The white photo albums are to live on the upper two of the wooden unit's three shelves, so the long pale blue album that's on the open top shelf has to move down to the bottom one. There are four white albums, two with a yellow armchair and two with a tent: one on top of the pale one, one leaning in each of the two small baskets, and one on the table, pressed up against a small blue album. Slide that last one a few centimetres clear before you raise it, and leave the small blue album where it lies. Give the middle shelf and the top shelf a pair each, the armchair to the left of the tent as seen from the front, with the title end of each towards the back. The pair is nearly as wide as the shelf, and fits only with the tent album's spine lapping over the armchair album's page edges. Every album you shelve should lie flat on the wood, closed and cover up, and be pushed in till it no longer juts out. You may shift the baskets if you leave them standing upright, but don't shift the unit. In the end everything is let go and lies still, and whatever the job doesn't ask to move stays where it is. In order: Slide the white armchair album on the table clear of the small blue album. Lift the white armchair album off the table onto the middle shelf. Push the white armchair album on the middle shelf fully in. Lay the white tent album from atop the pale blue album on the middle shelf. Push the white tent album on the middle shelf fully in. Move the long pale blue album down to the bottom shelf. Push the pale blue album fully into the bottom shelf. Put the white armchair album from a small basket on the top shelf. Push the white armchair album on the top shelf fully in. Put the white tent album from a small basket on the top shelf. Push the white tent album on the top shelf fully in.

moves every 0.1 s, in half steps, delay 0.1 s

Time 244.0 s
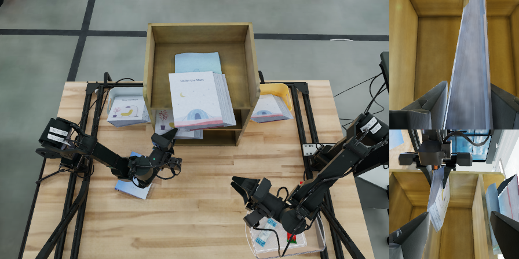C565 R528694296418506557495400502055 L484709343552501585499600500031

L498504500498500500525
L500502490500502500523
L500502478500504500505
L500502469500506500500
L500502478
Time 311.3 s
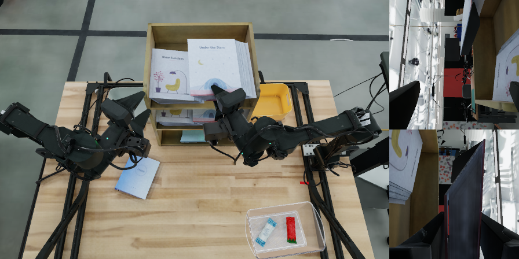C565 R512647345452495588499400493026 L471639331556501583500600499079

hold
hold
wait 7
R492524500498502502490
R483550497
R489568496498504500490
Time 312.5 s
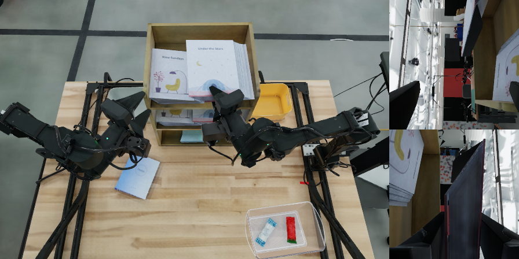C565 R511649345453494588500400494026 L471639331556501583500600499079

R500566498496504501490
R510556498496504501490
R514546497496506501490
R507526496
R507522496
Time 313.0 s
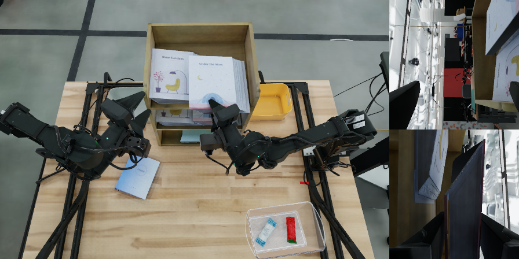C565 R512663344456496590500400496026 L471639331556501583500600499079

R508524498
R506522499500502498490
R504516499
R504514501
R502516500
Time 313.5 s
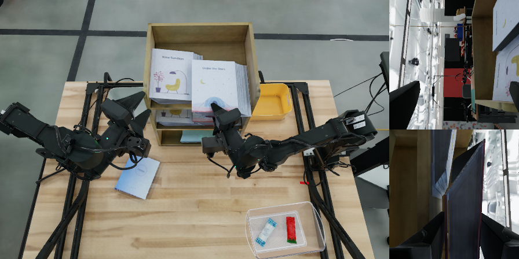C565 R513668344457497590500400496026 L471639331556501583500600499079

R502512500
R502510500
R500512500
R498510500
R498512498
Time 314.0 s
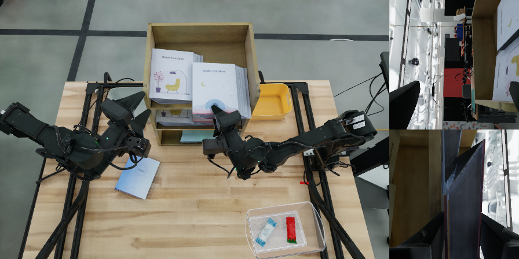C565 R514670344457497590500400497026 L471639331556501583500600499079

R500508500
hold
hold
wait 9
R500500502500500500530
R500500500500500500530
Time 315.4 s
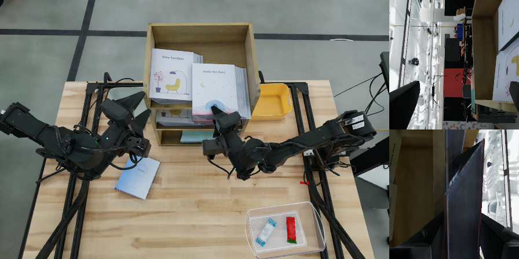C565 R514671344457497590500400496027 L471639331556501583500600499079

R500500482498492500526
R499498464496484501507
R499498453496480499500
R499498453496480499500
R505480474498488500500
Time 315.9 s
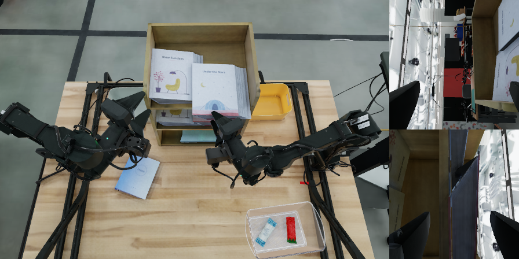C565 R513672337448499585499400499054 L471639331556501583500600499079

R511464494
R517454503
R517454503
R510472520
R504488540
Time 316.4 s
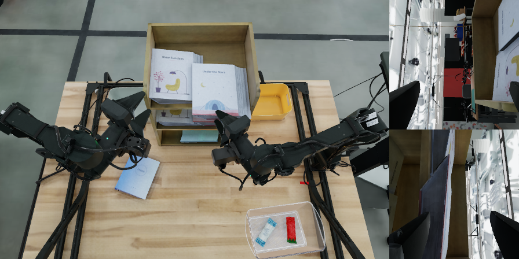C565 R516664335445500583500400499054 L471639331556501583500600499079

R500498531
R501498526
R502498528
R502496532
R499498516
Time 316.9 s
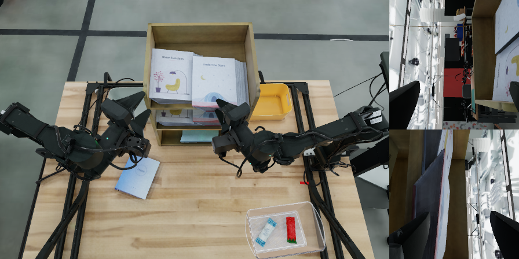C565 R516663344445500583500400500054 L471639331556501583500600499079

R498498513
R501496514
R502496518
R500498512
R500498510
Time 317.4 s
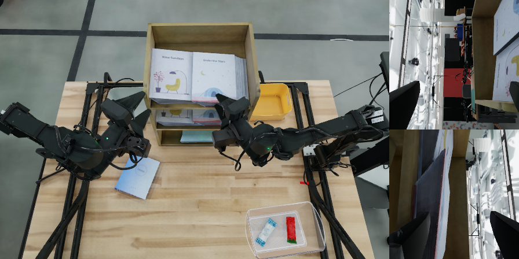C565 R516663347445500583499400500054 L471639331556501583500600499079

R500496512502500502500
R500498512
R500498510
R501500506
hold
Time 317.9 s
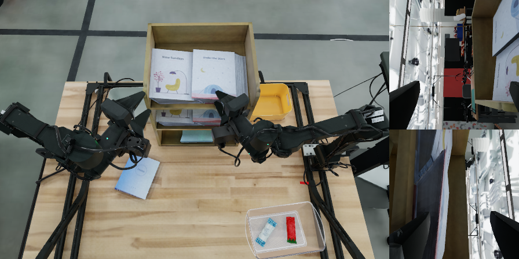C565 R516663350445499583500400499054 L471639331556501583500600499079

hold
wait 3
R506494491500496500500
R524486467500488498500
R550476437500476500500
R571474416500466500500
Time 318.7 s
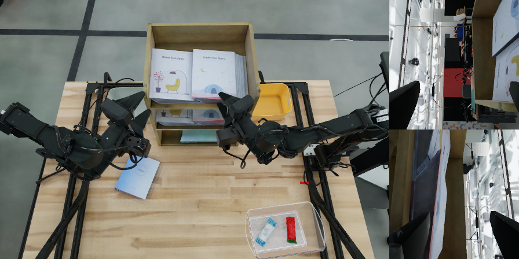C565 R519661345440500580500400499054 L471639331556501583500600499079

R588480413500458500500
R596488419500456498500
R595498434502456500500
R582508453502462500500
R565514468500470500500
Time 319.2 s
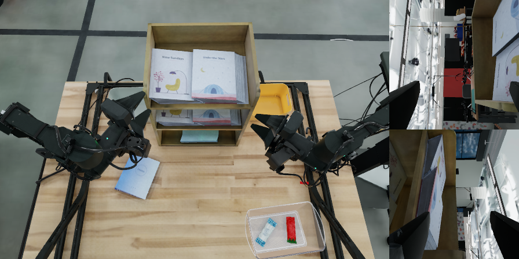C565 R541657326416499554501400500054 L471639331556501583500600499079

R539510480500480500500
R515504495500492500500
hold
hold
hold
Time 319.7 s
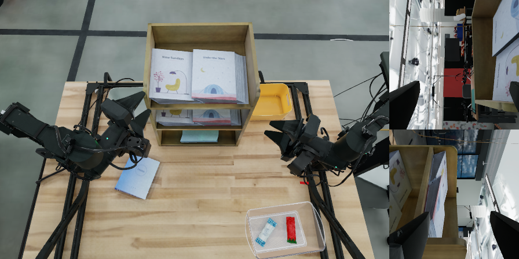C565 R548659323410499544500400499054 L471639331556501583500600499079

hold
hold
hold
hold
hold
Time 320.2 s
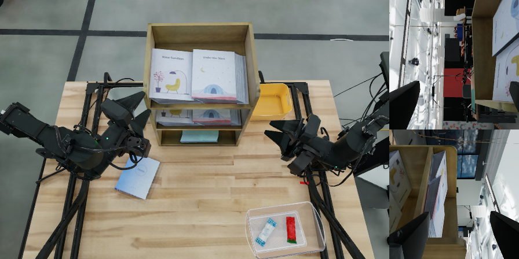C565 R548658323410499544500400499054 L471639331556501583500600499079

hold
hold
hold
hold
hold
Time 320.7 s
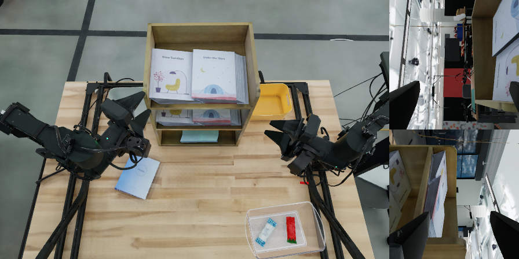C565 R548658323410499544500400499054 L471639331556501583500600499079

hold
hold
hold
hold
hold
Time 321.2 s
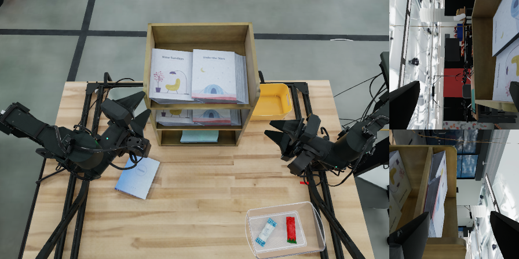C565 R548658323410499544500400499054 L471639331556501583500600499079

done
